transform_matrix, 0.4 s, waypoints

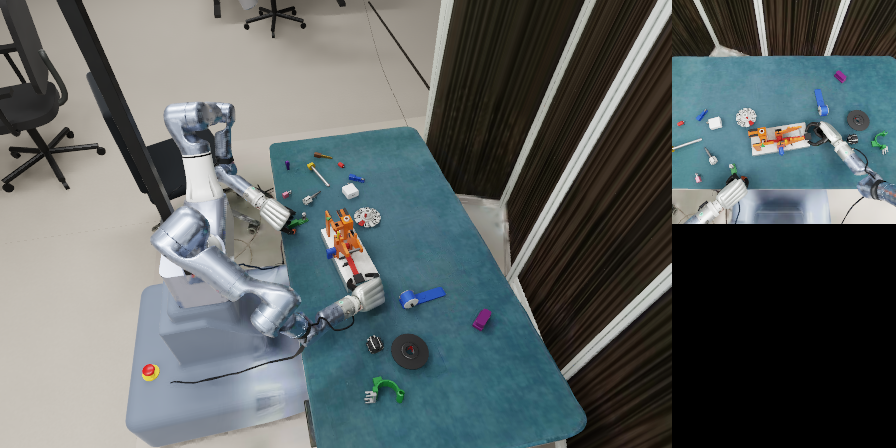R 429 -122 58, -17 97 -20, 99 17 -1, 44, tips -23 93 113, -39 129 134, -34 78 77, -48 82 64, -65 80 58. L 241 188 9, 46 19 -87, 40 -92 1, 44, tips -4 94 122, 12 128 148, 13 82 71, 32 78 72, 49 80 66. Camera 225 -829 1142, 12 65 -75, 98 -19 -1
right matrix: -0.027 0.986 -0.167 0.429 0.198 0.169 0.965 -0.122 0.980 -0.007 -0.200 0.058; gripper: 0.044; thumb: -0.023 0.093 0.113; index: -0.039 0.129 0.134; middle: -0.034 0.078 0.077; ring: -0.048 0.082 0.064; little: -0.065 0.080 0.058
left matrix: 0.797 0.397 0.456 0.241 0.348 -0.918 0.191 0.188 0.494 0.006 -0.869 0.009; gripper: 0.044; thumb: -0.004 0.094 0.122; index: 0.012 0.128 0.148; middle: 0.013 0.082 0.071; ring: 0.032 0.078 0.072; little: 0.049 0.080 0.066

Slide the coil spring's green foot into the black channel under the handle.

right gripper: 0.048; thumb: -0.023 0.095 0.111; index: -0.039 0.128 0.134
left matrix: 0.799 0.380 0.466 0.240 0.334 -0.925 0.182 0.187 0.501 0.010 -0.866 0.009; gripper: 0.022; thumb: -0.005 0.100 0.113; index: 0.012 0.117 0.145
